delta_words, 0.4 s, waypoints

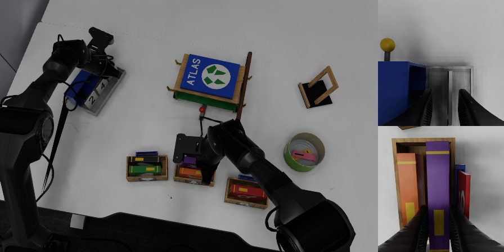R 34 866 258, -19 98 4, 14 -1 99, 17. L -246 893 557, 17 92 35, 89 0 -45, 24. Camera 944, 0 92 38, 100 0 0

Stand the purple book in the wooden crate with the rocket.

R down 11 near 1 tipnear 1 close 17 L down 1 away 1 close 1
